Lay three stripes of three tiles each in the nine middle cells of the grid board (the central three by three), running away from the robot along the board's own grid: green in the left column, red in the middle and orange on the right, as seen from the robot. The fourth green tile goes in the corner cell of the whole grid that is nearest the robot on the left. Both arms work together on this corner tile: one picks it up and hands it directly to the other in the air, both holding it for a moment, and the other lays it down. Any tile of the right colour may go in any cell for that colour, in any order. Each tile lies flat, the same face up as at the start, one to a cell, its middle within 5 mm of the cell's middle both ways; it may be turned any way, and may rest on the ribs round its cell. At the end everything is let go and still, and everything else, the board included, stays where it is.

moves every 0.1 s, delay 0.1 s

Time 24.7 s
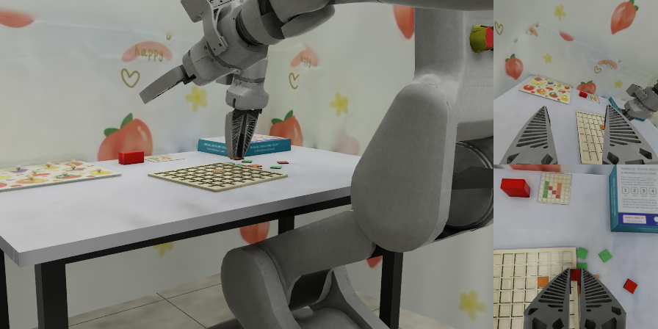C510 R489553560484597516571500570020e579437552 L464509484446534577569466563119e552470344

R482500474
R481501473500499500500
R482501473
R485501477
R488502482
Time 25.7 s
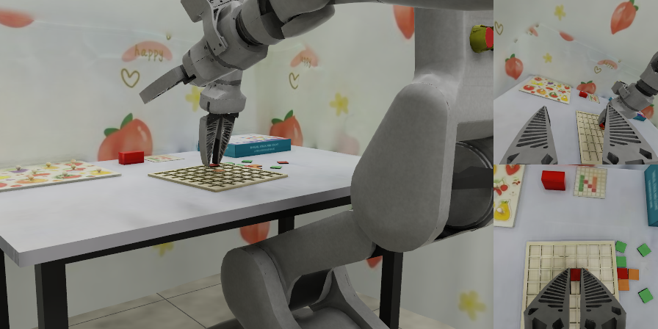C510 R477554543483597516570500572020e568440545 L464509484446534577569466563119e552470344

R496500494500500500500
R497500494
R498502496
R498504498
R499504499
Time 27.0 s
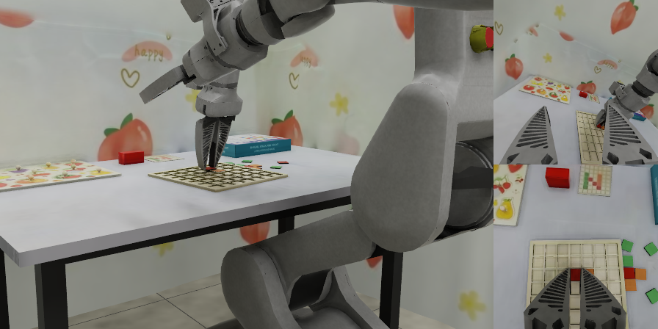C510 R475555541483597517570500572020e566442544 L464509484446534577569466563119e552470344

hold
hold
R501501499500500500492
R501501500500500500491
R501500500500500500495
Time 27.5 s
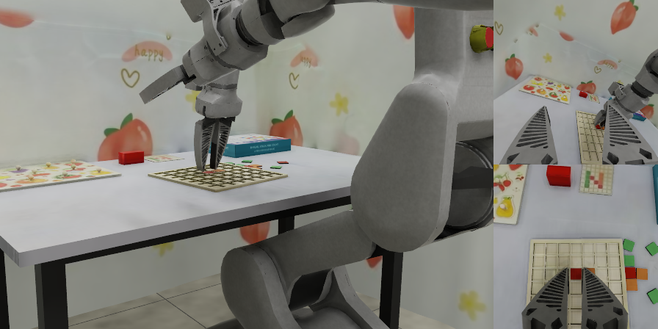C510 R475556540483597516569500572022e565442544 L464509484446534577569466563119e552470344

hold
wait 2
R500496501500500500507
R499493501500500500507
R506492505500495500500
R514493508500489500500
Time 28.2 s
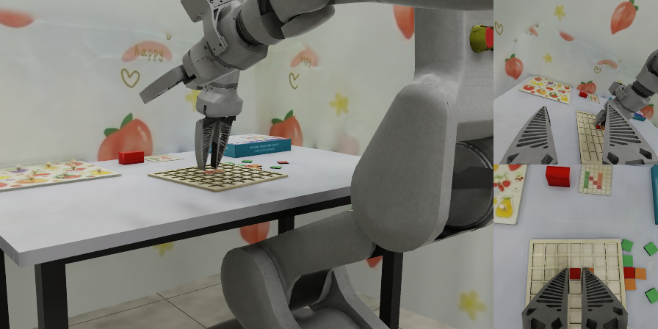C510 R476555541483597516567500574028e568440545 L464509484446534577569466563119e552470344

R524495516500488500500
R530495519500490500500
R527495518500492500500
R527496517500492500500
R529497518500491500500
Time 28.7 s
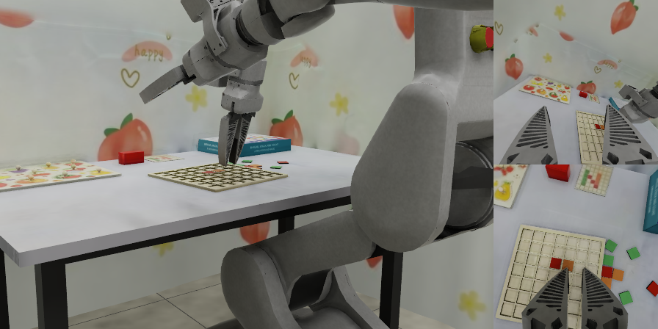C510 R489554549480597513552499585028e579435552 L464509484446534577569466563119e552470344

R527497517500492500500
R527497517500492500500
R529498518499492500500
R528498517499493500500
R523499514500494500500
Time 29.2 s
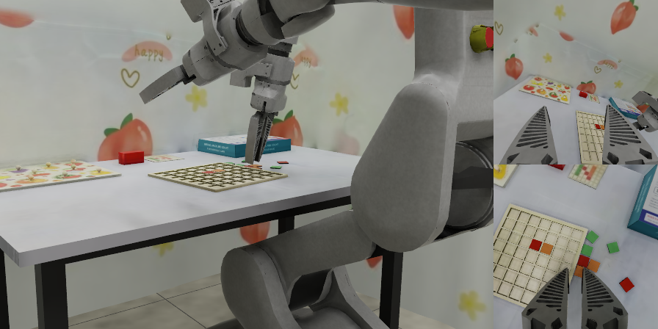C510 R504554557478597509539500592028e591431557 L464509484446534577569466563119e552470344

R518500511500494500500
R515500509500495500500
R513499507500497500500
R510499505500497500500
R508499505e504494500
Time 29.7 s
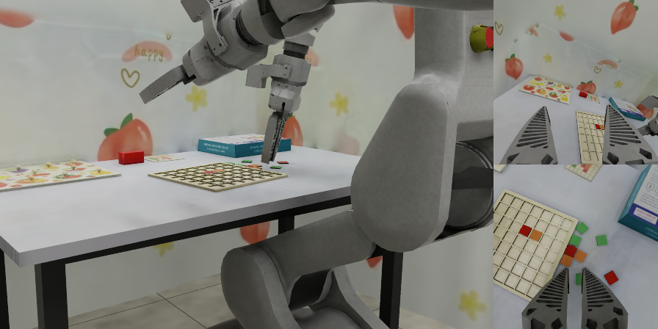C510 R511555562477597508532500595028e598430558 L464509484446534577569466563119e552470344

R507499504500498499500
R502497504
R502498503
R502501502
R501503501
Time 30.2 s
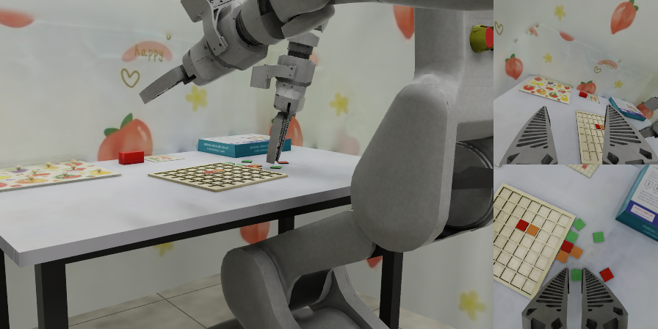C510 R513555563478597508530499595028e600429558 L464509484446534577569466563119e552470344

R501504500
R500503500
hold
hold
hold
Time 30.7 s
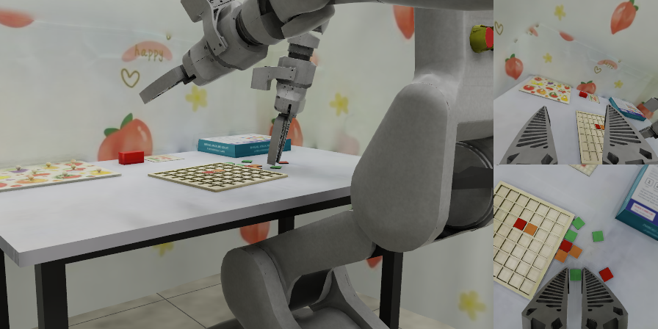C510 R513556563478597508530499595028e600429558 L464509484446534577569466563119e552470344

hold
R500502499499499501500
R500504499
R501505500
R501505500
R501504501
R500503500
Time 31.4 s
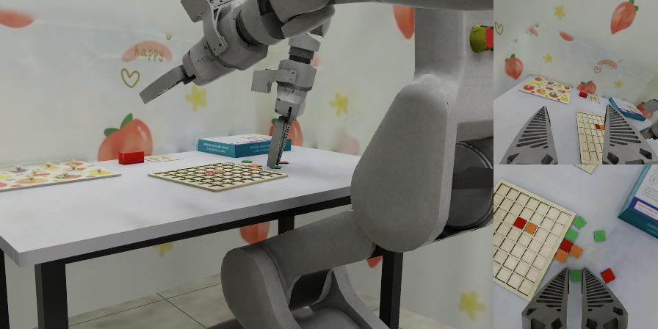C510 R513558563477597507529500596028e600430559 L464509484446534577569466563119e552470344

hold
hold
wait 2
R500501500500500500486
R500501500500500500486
R500501499500500500493
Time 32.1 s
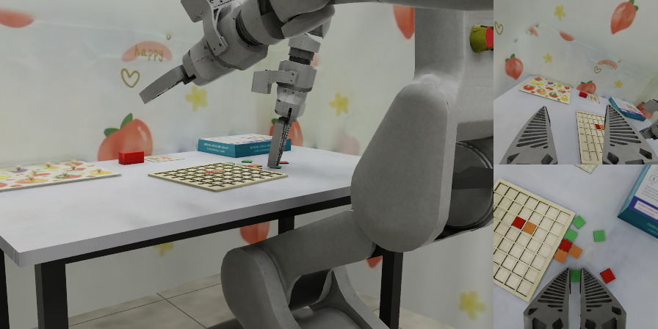C510 R513558563477597507529500596020e600430559 L464509484446534577569466563119e552470344

R500501499500500500494
R500501499500500500494
R500501499500500500495
R500495499500500500505
R500488499
R493488495500504500500
R486491492500509500500
R475494486500510500500
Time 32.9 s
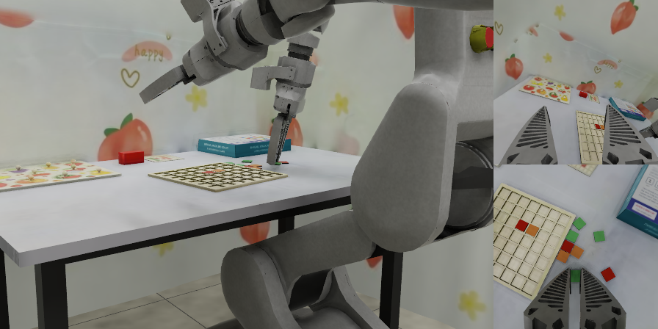C510 R511555561478597508535500594020e598429558 L464509484446534577569466563119e552470344

R471496482500509500500
R475498483500506500500
R475499483500506500500
R471499481500508500500
R474499483500506500500
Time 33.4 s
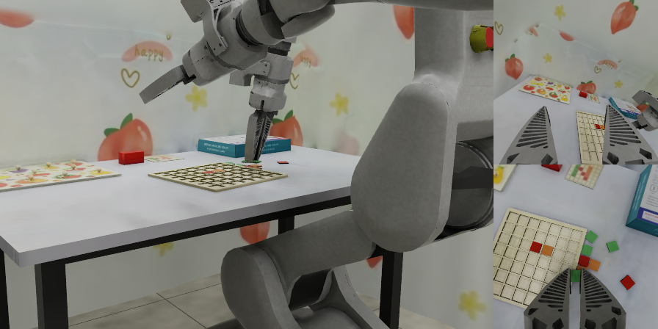C510 R497553553479597511548500588020e587431555 L464509484446534577569466563119e552470344

R475500482500506500500
R472500480500508500500
R475501482500507500500
R475502482500507500500
R473501481500507500500
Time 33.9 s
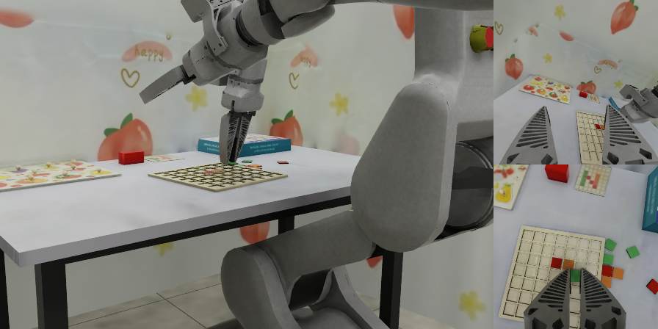C510 R484553545481597514559500581020e574435550 L464509484446534577569466563119e552470344

R475501481500506500500
R480502484500505499500
R484502487500505499500
R486502489500504500500
R489502490500503500500
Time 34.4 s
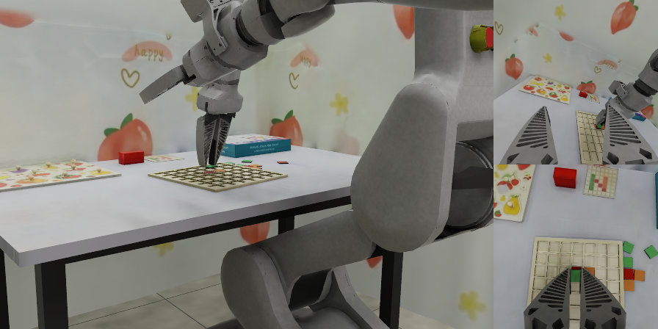C510 R474554539482597516566500575020e565440544 L464509484446534577569466563119e552470344

R492501492
R493501493499502500500
R495501494
R496500495500502500500
R496500495
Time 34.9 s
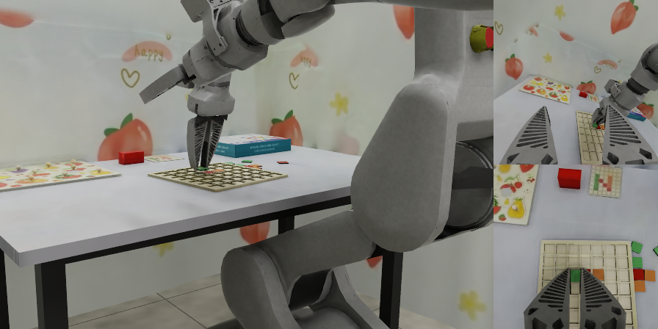C510 R471554537483597517568500573020e562442541 L464509484446534577569466563119e552470344

R497502496
R499504498
R500503498e501508499
R500502498e501507500
R502502500
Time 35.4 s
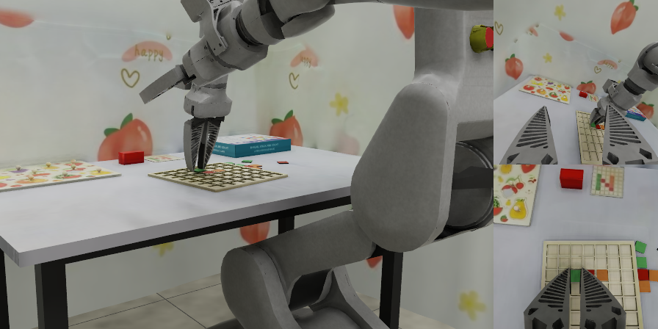C510 R470555535482597517569500572020e561444540 L464509484446534577569466563119e552470344

R502500501
hold
hold
hold
hold
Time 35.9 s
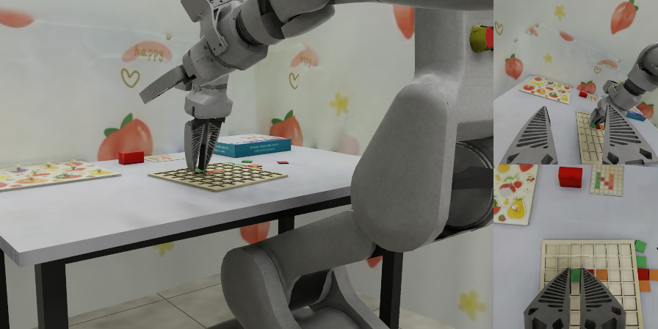C510 R470555536483597517569500572020e561444540 L464509484446534577569466563119e552470344

hold
hold
R500501500
hold
R500501500499500500514
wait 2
R500501500500501500492
R500500500500501500491
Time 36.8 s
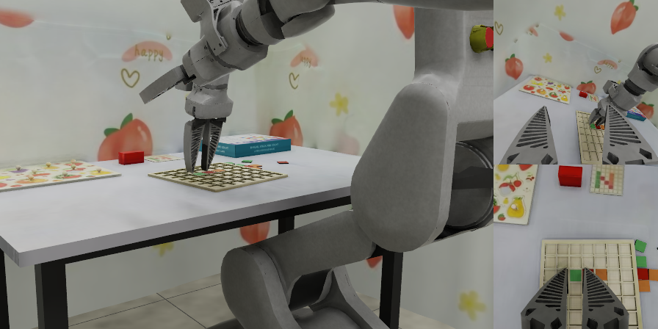C510 R470556536483597516569500572028e561445540 L464509484446534577569466563119e552470344

R500500500500500500495
hold
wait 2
R500497499500500500507
R500493499500500500507
R504492508500495500500
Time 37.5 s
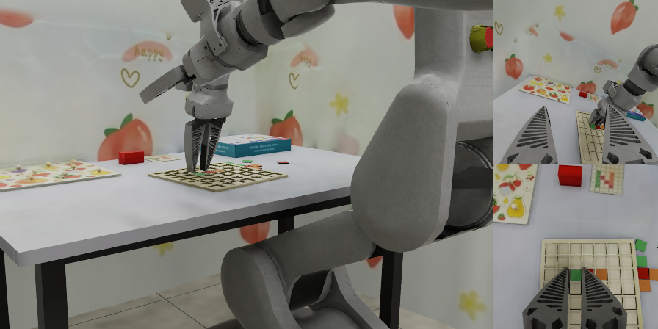C510 R470555535483597516569500572028e562444541 L464509484446534577569466563119e552470344

R507493518500489500500
R513496529501488500500
R517496535501490500500
R516496532501492500500
R516496532501492500500
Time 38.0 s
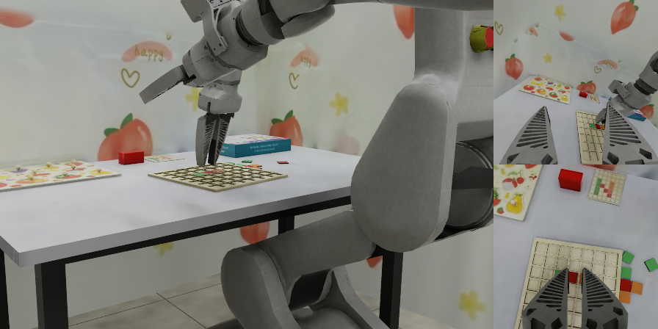C510 R476554546480597512555500583028e568440546 L464509484446534577569466563119e552470344

R517497534500491500500
R517498532500492499500
R517498533501492499500
R517498534501491500500
R516498531501492500500
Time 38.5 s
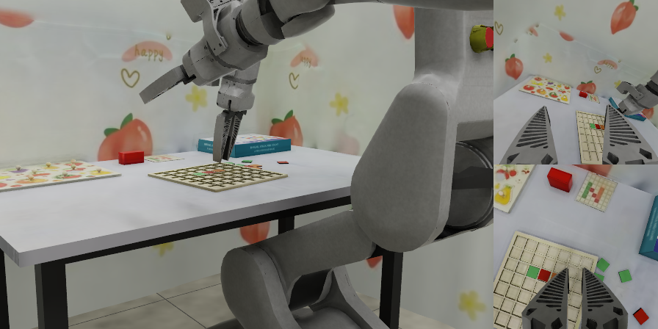C510 R484554561479597509540501592028e574438550 L464509484446534577569466563119e552470344

R517499532501492500500
R518499533500491500500
R517499532500493500500
R514499527501494500500
R511500522501495500500
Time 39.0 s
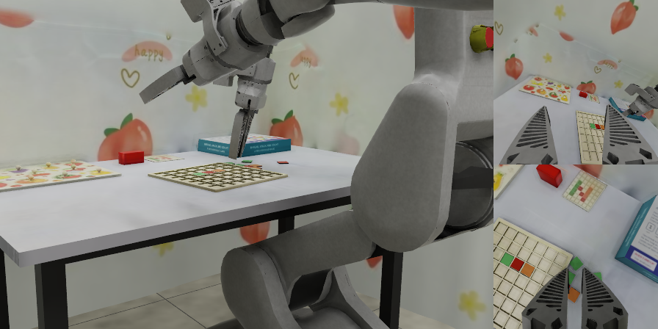C510 R492554574477597506526501596028e579437552 L464509484446534577569466563119e552470344

R509499519501496500500
R507499516501497500500
R505499514500497500500
R503498512
R502498510501498500500
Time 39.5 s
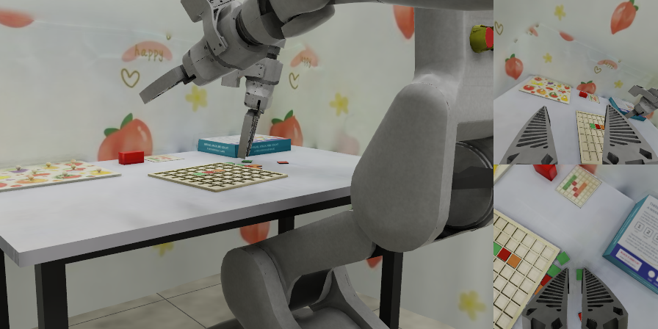C510 R496555580477597504521501598028e581437553 L464509484446534577569466563119e552470344

R502499508
R500498508
R499500506
R499503504
R499504502
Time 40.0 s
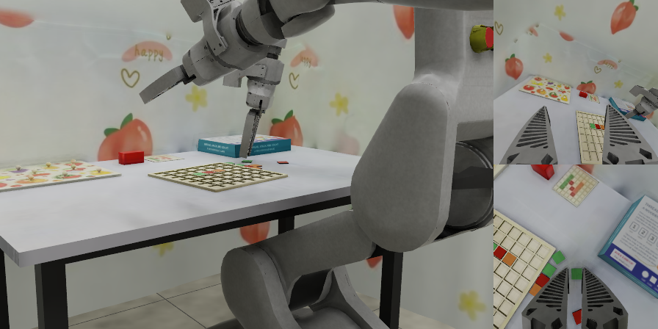C510 R496555582477597504520501598028e581437553 L464509484446534577569466563119e552470344

R500504502
R500502502
R500501502
R500500502
hold
R500501502
hold
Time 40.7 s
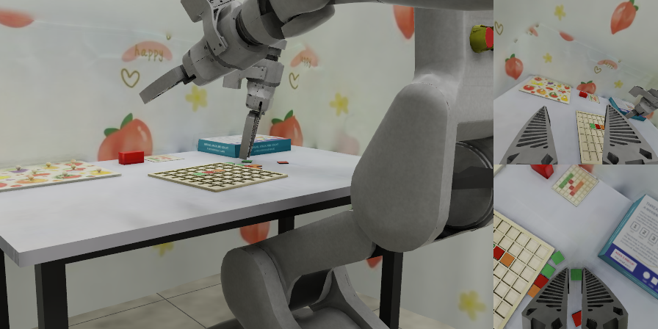C510 R496556583477597504520500598028e580438553 L464509484446534577569466563119e552470344

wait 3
R500502500
R500503500
R501504500
R500505500
R500504500
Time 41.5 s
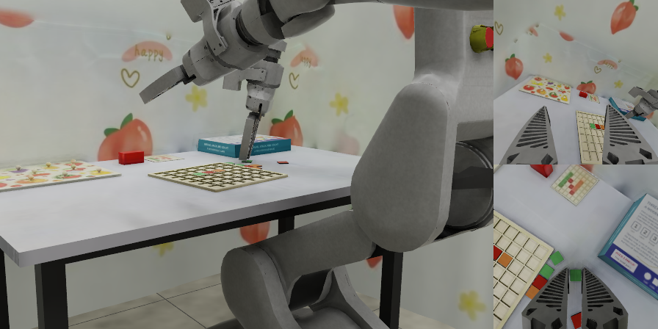C510 R496557583477597505519500598028e580438553 L464509484446534577569466563119e552470344

R500503499
hold
hold
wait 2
R500501500500499500485
R500501500500499500485
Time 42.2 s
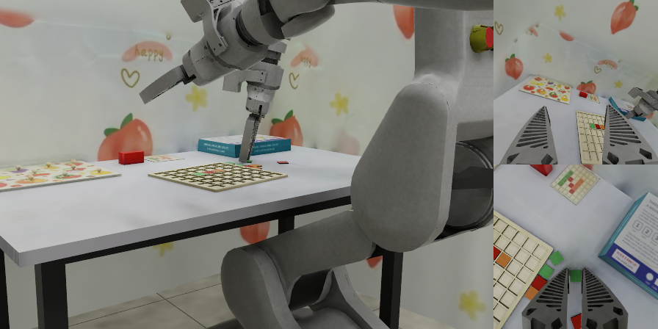C510 R496558583477597504519500598021e580439553 L464509484446534577569466563119e552470344

R500501500500500500494
R500501500500500500495
R500501499500500500495
R500501499500500500505
R500494500
R500488500
R497488492500506500500
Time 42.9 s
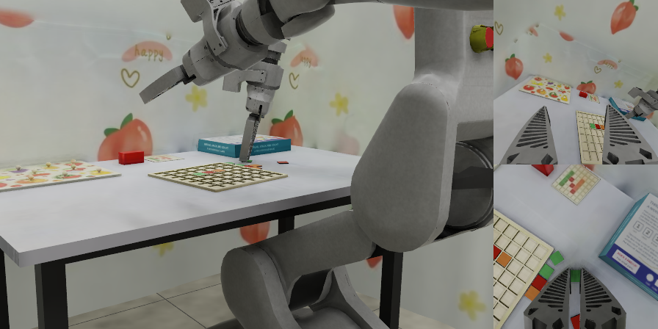C510 R496557583477597504518500598020e580438553 L464509484446534577569466563119e552470344

R494491483500512500500
R492494474500511500500
R491496469500510500500
R489496469500508500500
R488497469500508500500
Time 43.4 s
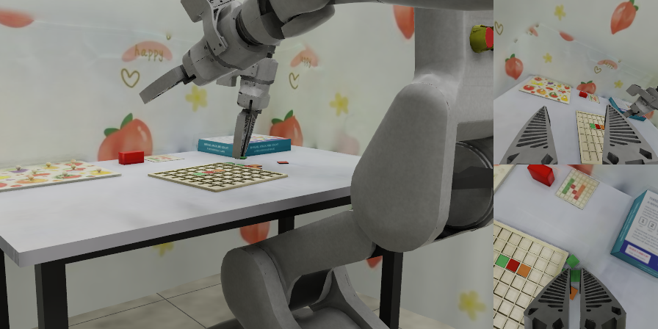C510 R491554571478597509537499593020e580437553 L464509484446534577569466563119e552470344

R487498466500509500500
R487499467499508500500
R487499466499508500500
R487500465500508500500
R487500466500507500500
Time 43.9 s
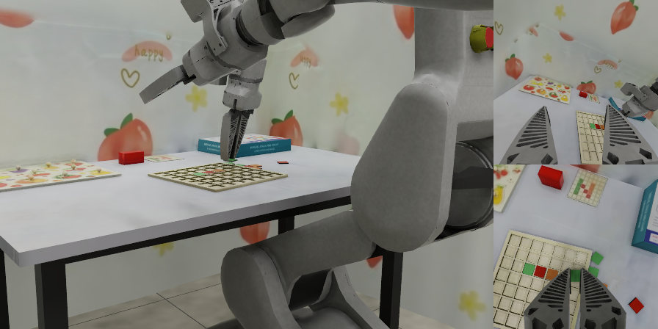C510 R485553555480597512551499586020e576438551 L464509484446534577569466563119e552470344

R487500466500508500500
R487500465500509500500
R488501466499508500500
R493501479499504500500
R495501483500504500500e492496494
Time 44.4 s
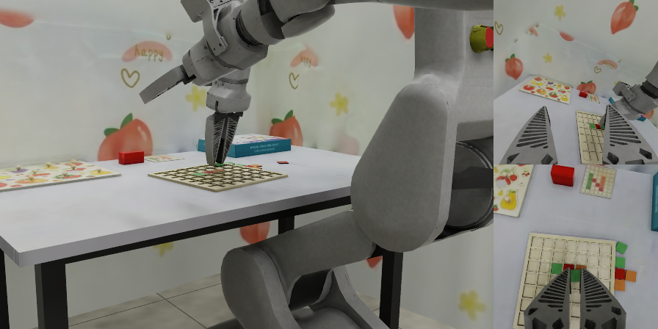C510 R479553541482597515562500579020e570440547 L464509484446534577569466563119e552470344

R495501481500505500500e490496493
R493499483500504500500
R494499487500503500500
R495499488500503500500
R497500489
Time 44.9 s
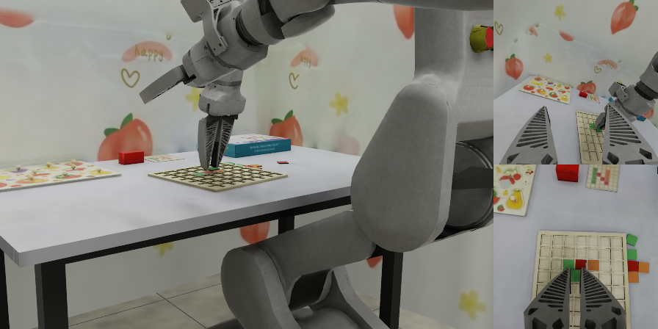C510 R477554534483597516567500574020e566440544 L464509484446534577569466563119e552470344

R498500490500502500500
R498500492
R498500492
R499500494499501500500
R500502496
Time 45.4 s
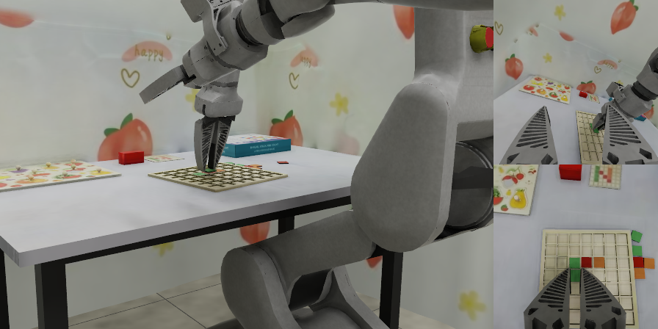C510 R475554531483597517569500573020e564441543 L464509484446534577569466563119e552470344

R501504498
R501504498
R500502499
hold
hold
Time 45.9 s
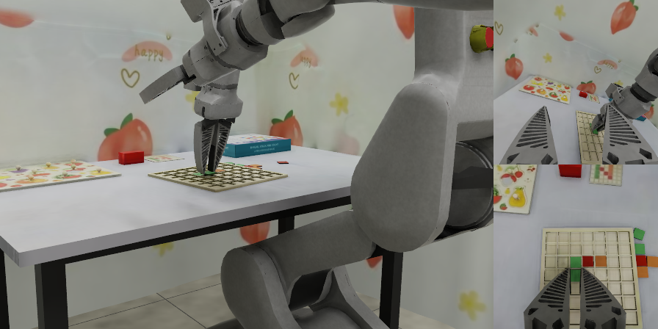C510 R475555531483597516569500572020e564441543 L464509484446534577569466563119e552470344

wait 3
R501501500
R501501500500500500514
hold
hold
R500500500500500500492
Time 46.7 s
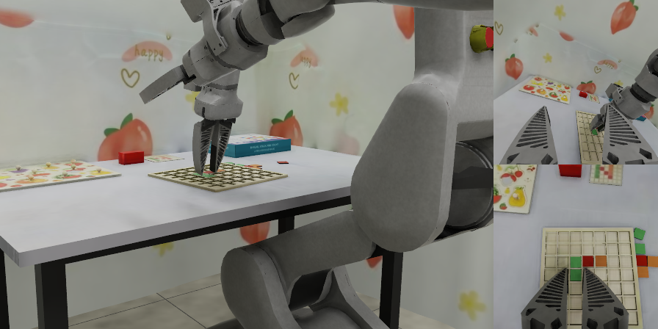C510 R476556531483597516569500572032e564441543 L464509484446534577569466563119e552470344

R500500500500500500491
R500500500500500500495
hold
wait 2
R500497500500500500507
R500493500500500500507
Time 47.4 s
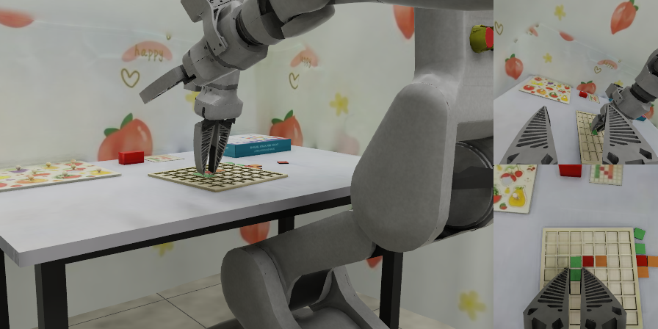C510 R476556531483597516569500572025e565441544 L464509484446534577569466563119e552470344

R505493507500493500500
R510493514500485500500
R519495523500483500500
R523495527500485500500
R522495526500488499500
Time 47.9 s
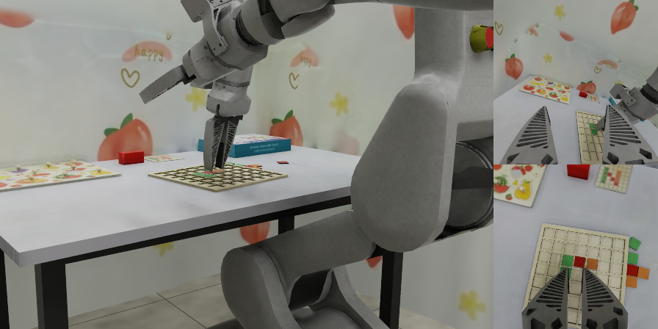C510 R482554538479597512552501586028e571437548 L464509484446534577569466563119e552470344

R522495526500488499500
R523496528501487500500
R522496526500489500500
R522496525500489500500
R524497527500487500500
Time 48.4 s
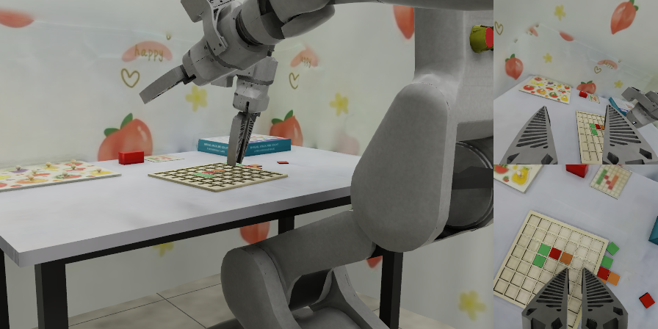C510 R492554550477597508532500595028e582432554 L464509484446534577569466563119e552470344

R523497525500489499500
R523497525500489499500e517489505
R524497527500487500500
R521496526500489500500
R521497525500489500500
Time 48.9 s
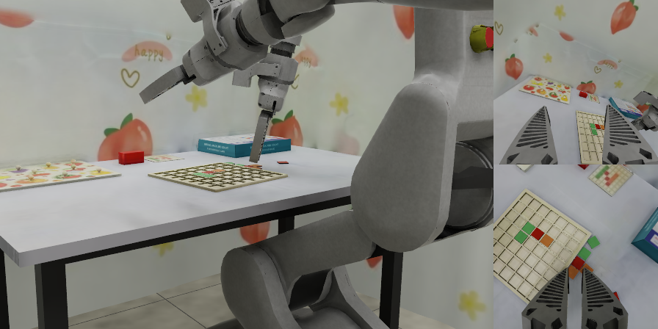C510 R504554563476597502509500600028e592429557 L464509484446534577569466563119e552470344

R523498527501488500500
R521498526500489500500
R515497521500491501500
R511497519500493501500
R508497515500494501500
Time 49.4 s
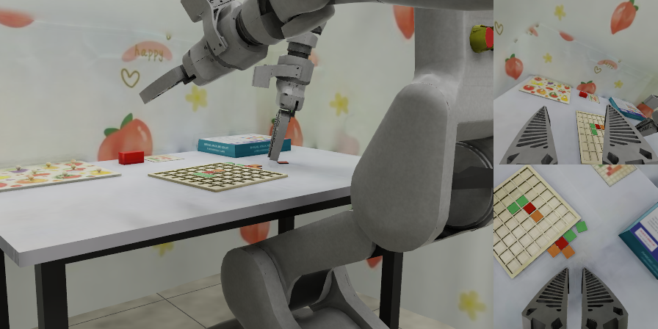C510 R515555573477597497490501599028e599427558 L464509484446534577569466563119e552470344

R506497513501496501500
R504497511501497500500
R503498509500497500500
R502498508500497501500
R502498507
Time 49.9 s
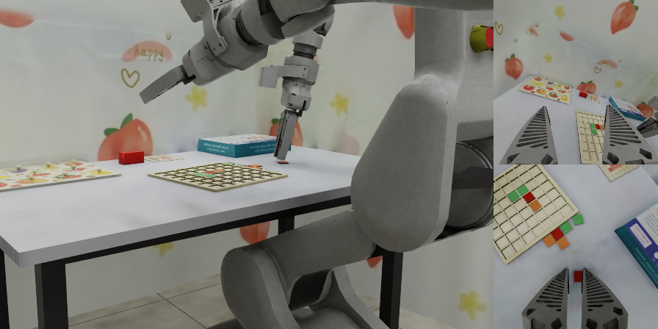C510 R518555577477597495483501599028e601427559 L464509484446534577569466563119e552470344

R502497506501499500500
R500499505
R498501503
R498503502
R499502501
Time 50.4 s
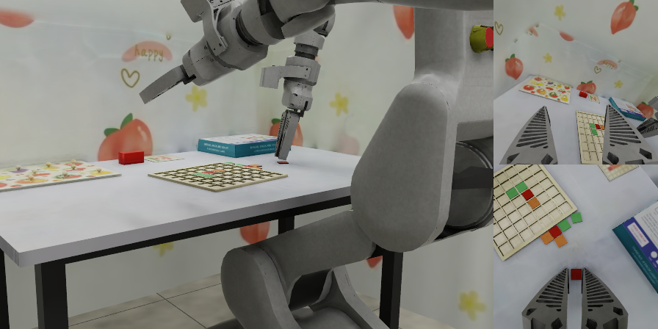C510 R519556579477597496482500598028e602427559 L464509484446534577569466563119e552470344

hold
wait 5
R500502501
R500504501
R501505500
R501505500
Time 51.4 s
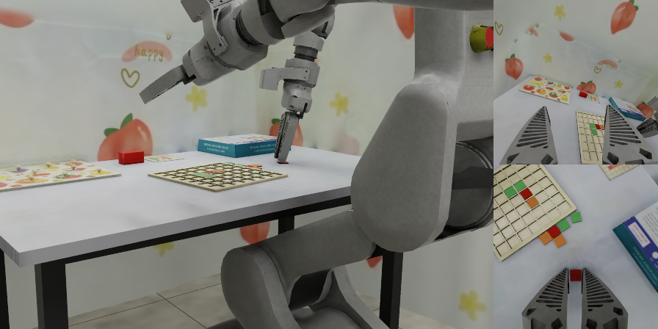C510 R519557579477597496482500598028e601428559 L464509484446534577569466563119e552470344

R500505500
R500504500
R500502500
hold
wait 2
R500501500500500501486
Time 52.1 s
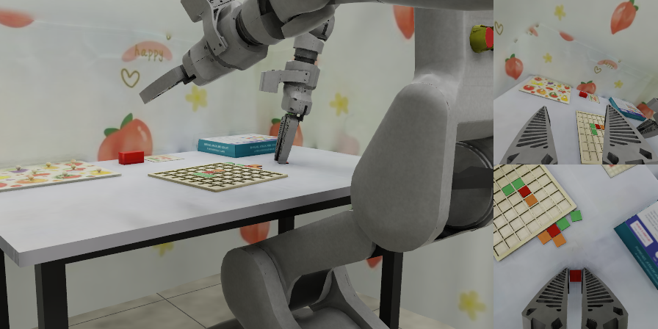C510 R519558579477597496482500598028e601429559 L464509484446534577569466563119e552470344

R500501500500500501486
R501501499500500500493
R502501499500500500494
R502501499500500500495
R501501499500500500495
R501494499500500499505
R501488499
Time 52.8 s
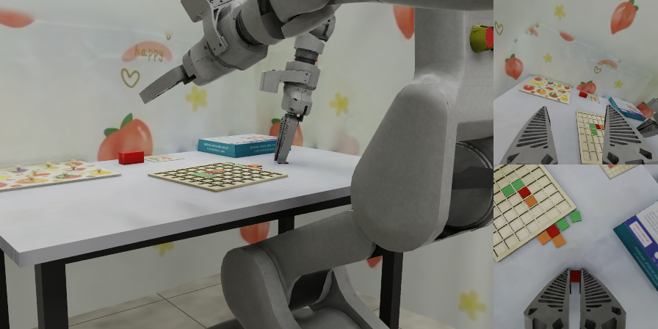C510 R518558579477597496482499598020e601428559 L464509484446534577569466563119e552470344

R494488492500494500500
R487491484499488501500
R480494476499487501500
R476494473500489500500
R475494472500490500500
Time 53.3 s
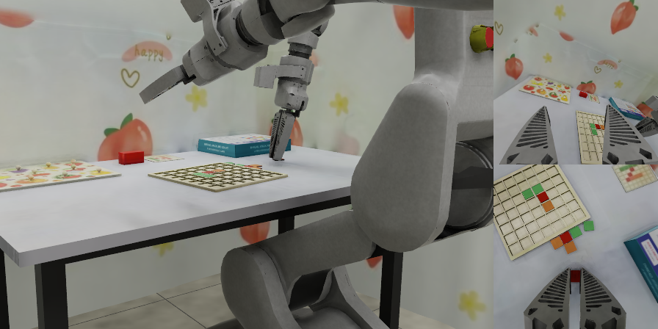C510 R512554571478597492467500594020e597426558 L464509484446534577569466563119e552470344

R476496471500490500500
R475498471500490501500
R476498471500490501500
R476499470500490500500
R475499470500490500500
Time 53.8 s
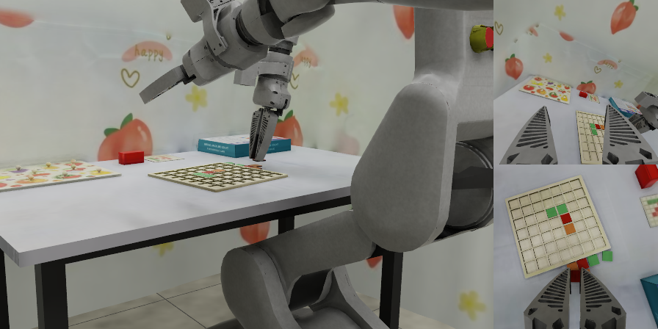C510 R501553558480597489451500587020e586426555 L464509484446534577569466563119e552470344

R476499470500490500500
R477500471499490500500
R476500470499489500500
R477500471500490501500
R486500481500494501500
